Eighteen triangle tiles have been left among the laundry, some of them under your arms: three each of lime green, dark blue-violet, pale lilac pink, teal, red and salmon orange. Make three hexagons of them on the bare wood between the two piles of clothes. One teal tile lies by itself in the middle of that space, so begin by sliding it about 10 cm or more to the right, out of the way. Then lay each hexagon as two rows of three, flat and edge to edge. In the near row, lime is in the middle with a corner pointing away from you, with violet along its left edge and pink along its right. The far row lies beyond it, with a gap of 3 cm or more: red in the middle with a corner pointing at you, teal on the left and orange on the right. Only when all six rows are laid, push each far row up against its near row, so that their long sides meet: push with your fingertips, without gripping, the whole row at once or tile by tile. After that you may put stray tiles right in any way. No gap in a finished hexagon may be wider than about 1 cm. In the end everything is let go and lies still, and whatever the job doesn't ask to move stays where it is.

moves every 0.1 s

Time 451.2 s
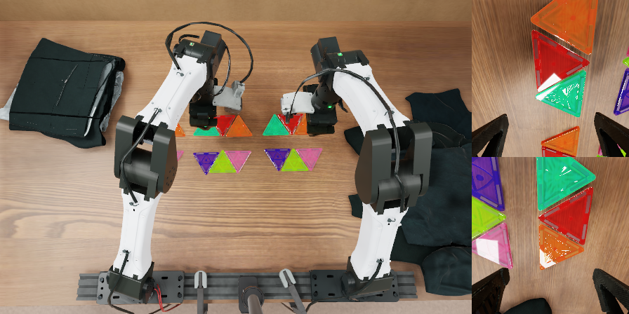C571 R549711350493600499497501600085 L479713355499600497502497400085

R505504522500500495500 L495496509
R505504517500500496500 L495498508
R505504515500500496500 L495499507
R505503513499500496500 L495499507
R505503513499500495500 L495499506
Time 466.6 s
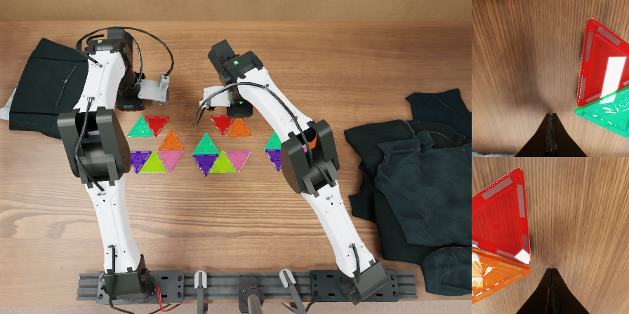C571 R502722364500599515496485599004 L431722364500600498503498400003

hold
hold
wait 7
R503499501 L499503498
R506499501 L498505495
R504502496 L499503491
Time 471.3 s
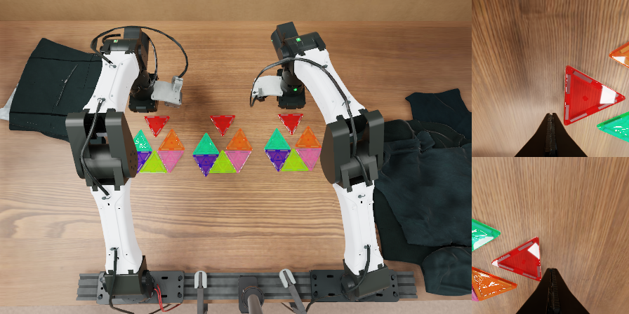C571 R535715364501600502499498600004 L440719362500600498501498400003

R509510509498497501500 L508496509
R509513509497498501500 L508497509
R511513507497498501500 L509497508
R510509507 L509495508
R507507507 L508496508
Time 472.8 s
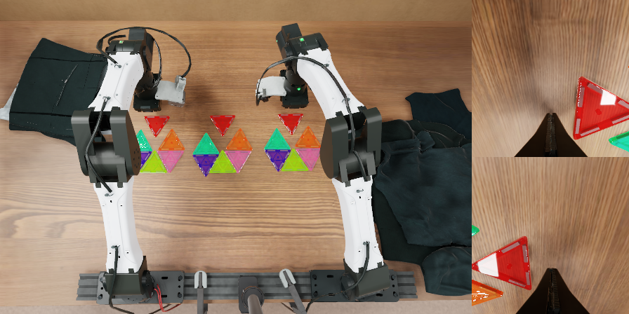C571 R537720366501600500497500600004 L442722364500600499502499400003

R504509499 L504500500
R503506500 L501500500
R501502501
hold
hold
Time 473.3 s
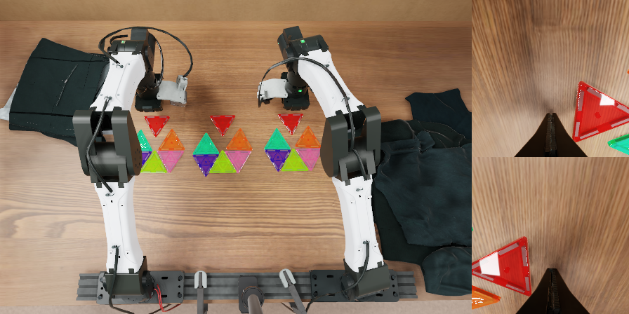C571 R538723366501600498496502600004 L443722364500600499503499400003

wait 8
R500501498 L499502498
R500503495 L498504496
R500503488 L498502491
R499500483 L498501487
R499500479 L499501483
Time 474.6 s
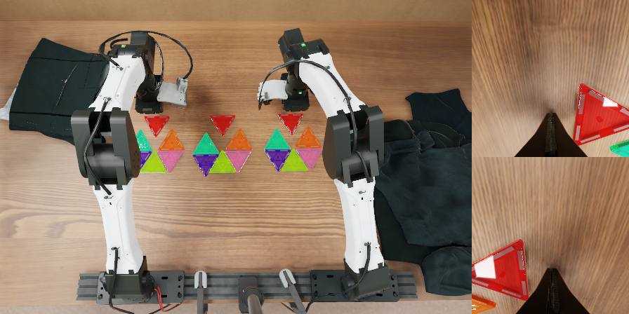C571 R538723366500600502496498600004 L443723364500600502503502400003

R499500477496500499500 L500501481497500500500
R498500477497500499500 L501501479496500500500
R498500478 L501501479496500500500
R498500476497500499500 L500501479497500500500
R497500476496500499500 L501501479
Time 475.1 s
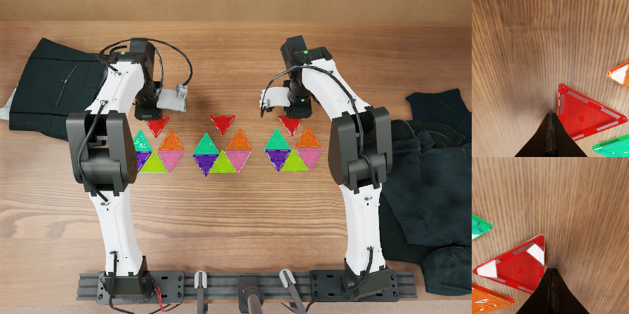C571 R539723361500600501497499600004 L443723359500600502503502400003

R496500477497500499500 L501501479497500500500
R495500477 L501501479497500500500
R495500476 L501500479497500500500
R495500475497500499500 L501501478497500500500
R496500480497500499500 L501501483497500500500
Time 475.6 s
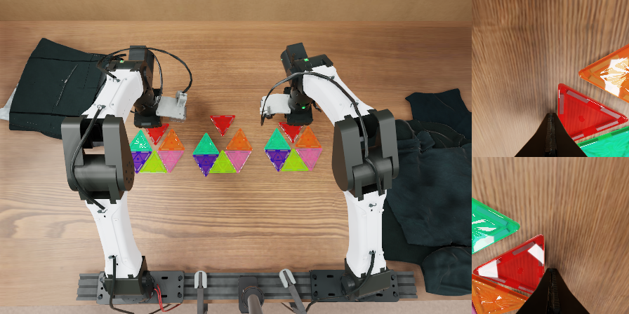C571 R539723355500600501497499600004 L443723354500600502503502400003

R497500484497501499500 L501500487497500500500
R497500488 L501500490
R497499488 L500500491
R497499488 L501500491
R496500488 L501500491
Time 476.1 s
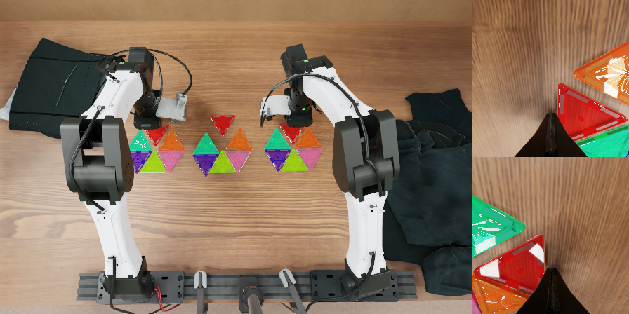C571 R539723354500600501497499600004 L443723353500600501503501400003

R495494493499500500500 L501495495499500500500
R494489500502500500500 L500491500501500500500
R494480502 L500482502
R494472503 L500473503
R495464502501499500500 L511466511504500500500
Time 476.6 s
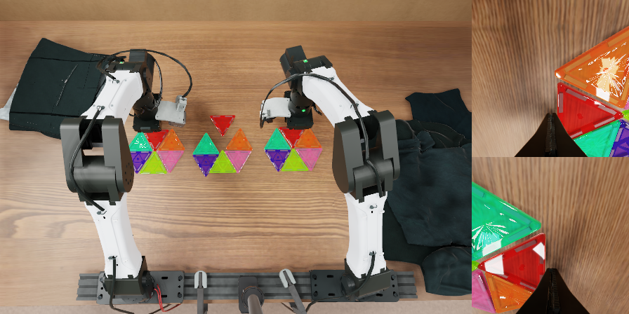C571 R540722352501600496497504600004 L443722349500600495503495400003

R495458506502500501500 L522460522508500500500
R500455498504503501500 L530466524509500500500
R504453491506507501500 L533474522508500500500
R507449482506510501500 L530482519506498499500
R506456484505508501500 L520486517505498499500
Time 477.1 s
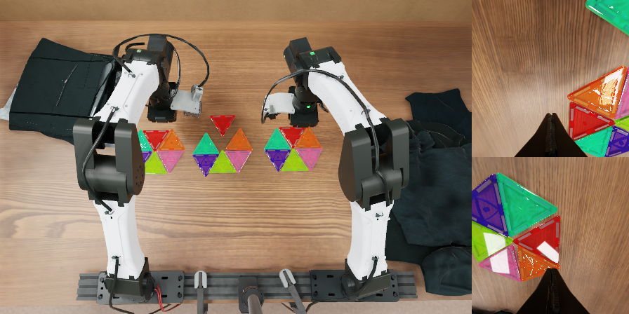C571 R541709347501600496502504600004 L454715354500600500501500400003

R510467479504509501500 L520491515504497499500
R515478470502511500500 L523493515503498499500
R520481463502513500500 L529492516504498499500
R515480477504511501500 L525491515504499499500
R515479478505511501500 L524490514504498499500
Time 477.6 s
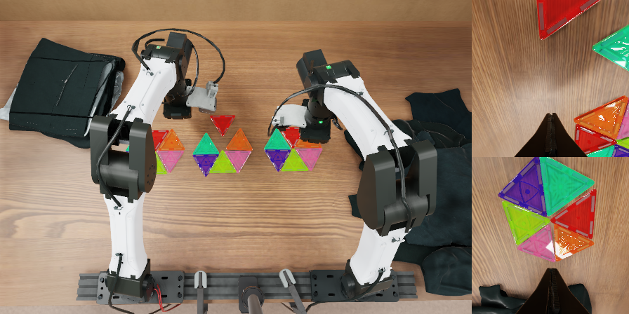C571 R546704334502600494514505599004 L463715357500600501501501400003

R516483474505511501500 L525490516504498499500
R520484465504512501500 L529491517504498499500
R515484477505510501500 L524492514504499499500
R514484477505510501500 L524492514504499499500
R515487473504511500500 L524491515504498499500
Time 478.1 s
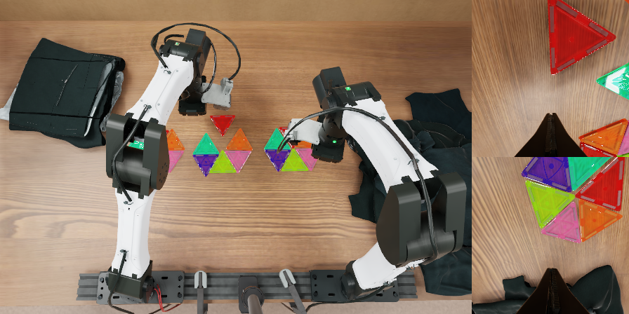C571 R553702321501600495525504597004 L473715359500600501501501400003

R519487465503513500500 L529491517504498499500
R515487477504511500500 L524491513504499499500
R515487476504511500500 L523493513504499499500
R517489471503511500500 L522495513504498499500
R520489464503512500500 L525496515504498498500
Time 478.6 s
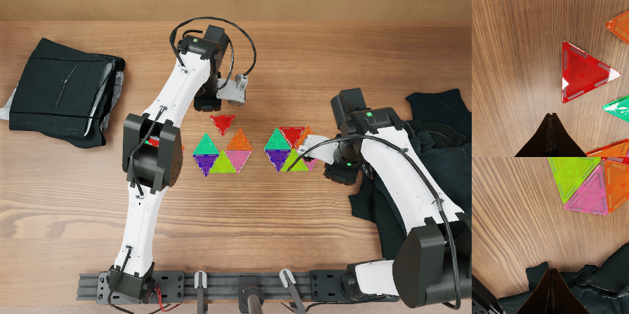C571 R559699309501600497538502593004 L482716362501600502501502400003

R515489474503510500500 L520496511503499499500
R513492476502509500500 L516500510503499499500
R513496477501509500500 L512501510504499498500
R513497475501509500500 L510502510504499498500
R511496479502508500500 L509502509504499499500
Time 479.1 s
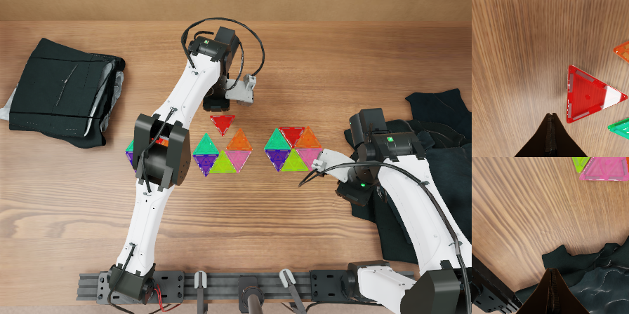C571 R564698299500600498548501588004 L487718364501600503502503400003

R509496483501507500500 L509503506503499499500
R506496488501506500500 L508502506
R505498490501506500500 L505502504
R505499490501507500500 L503504504
R505499489501508500500 L502506503
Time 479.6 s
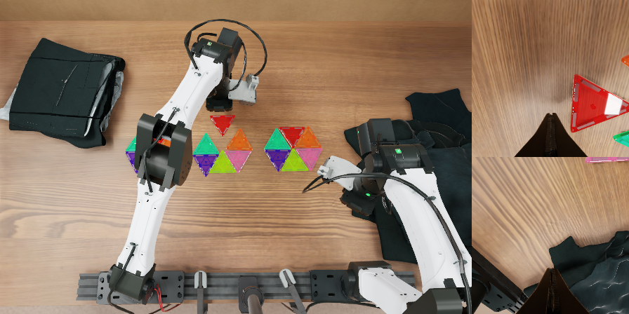C571 R567698295500600498553501585004 L488720365501600504502504400003

R505499490501508500500 L502507502
R505499491501508500500 L502507501
R504499491501507500500 L502505502
R503498494501505500500 L502503502
R502497496501504500500 L502501502
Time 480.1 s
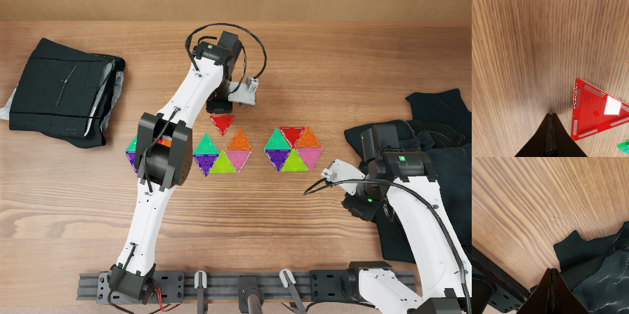C571 R568699292500600498559501581004 L488722364501600504502504400003

R501497497501503500500 L502500503
R501497497 L502500503
R501497497 L502500503
R501497497 L502500503
R501497498 L502499502
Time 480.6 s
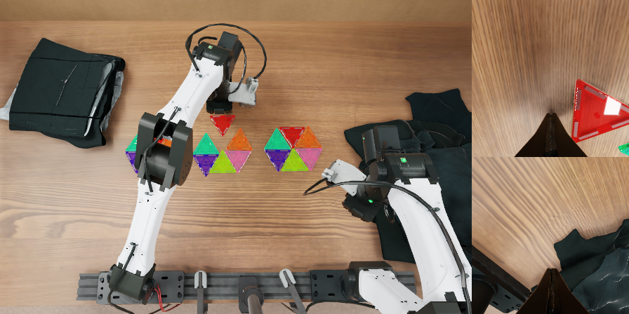C571 R568699292500600499560501580004 L488723365501600504503504400003

R501499499 L502498502
L502497503
L501497503
L500497503
L500497503
L500497502
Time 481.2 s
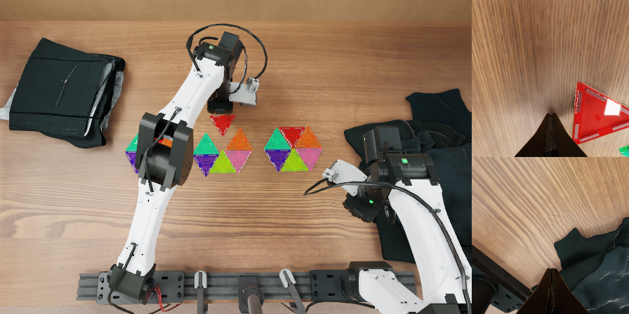C571 R568698291500600499561501579004 L489723365501600504503504400003

L500497502
L500498501
hold
hold
hold
hold
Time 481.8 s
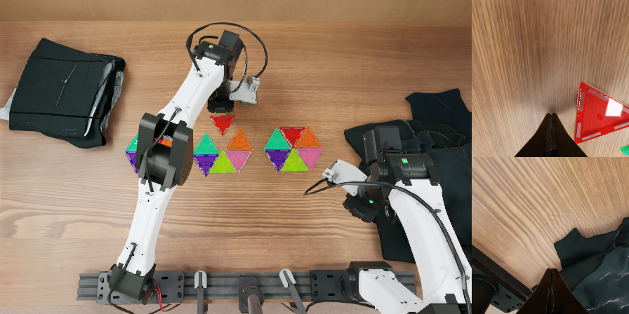C571 R568698291500600499561501579004 L489722365502600505503505400003

R500500500500500500540 L498503498
R500500500500500500540 L497505497
R500500500500500500540 L498505491
R500499500500500500540 L498503484
R500500500500500500530 L498501481
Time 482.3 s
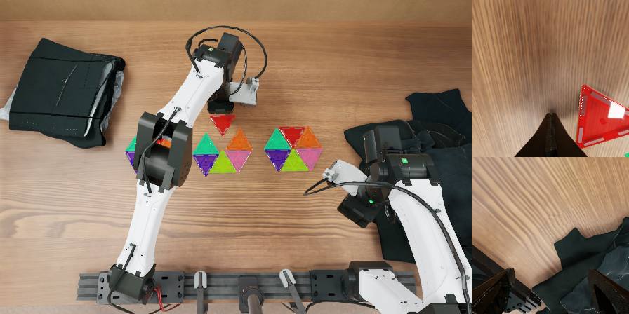C571 R568698291500600499561501579079 L489723365503600507503507400003

R500500500500500500511 L498501477497500501500
L499501476497500501500
L500501476497500501500
L500501476497500501500
L500501476
